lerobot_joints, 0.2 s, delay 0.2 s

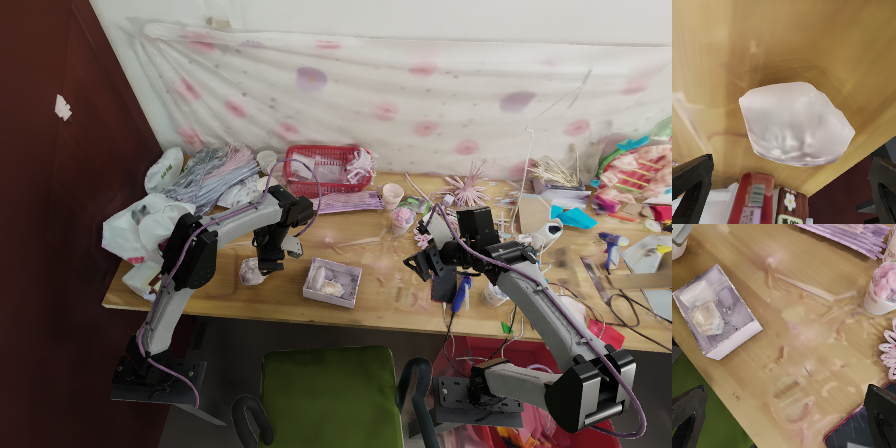R joints 20 69 59 -42 -20 -15, 280 -234 224, 41 53 -74, 70 -70 -11, 89. L joints -40 133 114 -89 -12 31, 311 183 87, -9 36 -93, -96 -29 -2, 89. Camera -184 -32 997, 57 1 -82, 6 -100 3
{"right_j1.pos": 20.4, "right_j2.pos": 69.3, "right_j3.pos": 59.2, "right_j4.pos": -42.2, "right_j5.pos": -20.5, "right_j6.pos": -15.4, "right_grip.pos": 99, "left_j1.pos": -40.1, "left_j2.pos": 132.8, "left_j3.pos": 113.6, "left_j4.pos": -88.7, "left_j5.pos": -12.3, "left_j6.pos": 30.7, "left_grip.pos": 99}

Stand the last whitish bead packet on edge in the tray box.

{"right_j1.pos": 20.4, "right_j2.pos": 69.3, "right_j3.pos": 59.2, "right_j4.pos": -42.2, "right_j5.pos": -20.5, "right_j6.pos": -15.4, "right_grip.pos": 100, "left_j1.pos": -39.6, "left_j2.pos": 135.8, "left_j3.pos": 106.1, "left_j4.pos": -80.2, "left_j5.pos": -12.5, "left_j6.pos": 31.3, "left_grip.pos": 100}
